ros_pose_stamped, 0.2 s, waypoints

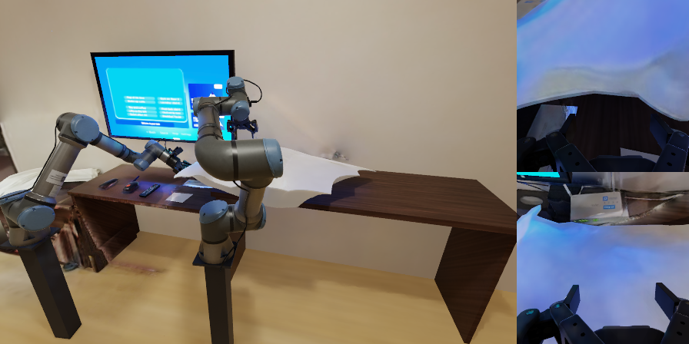R 380 -513 279, 47 -2 -88, 1 -100 2, 88. L 526 -164 -11, -4 -82 -58, -100 4 1, 88. Camera -903 -745 639, 91 11 -39, 12 -99 0
right_pose: {position: {x: 0.3802, y: -0.5131, z: 0.2786}, orientation: {x: 0.970, y: 0.008, z: 0.244, w: 0.011}}
right_gripper: {position: 0.0876}
left_pose: {position: {x: 0.5255, y: -0.1641, z: -0.0115}, orientation: {x: 0.617, y: -0.639, z: 0.314, w: 0.336}}
left_gripper: {position: 0.0876}

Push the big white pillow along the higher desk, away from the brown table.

left_pose: {position: {x: 0.5174, y: -0.1740, z: -0.0068}, orientation: {x: 0.617, y: -0.639, z: 0.315, w: 0.336}}
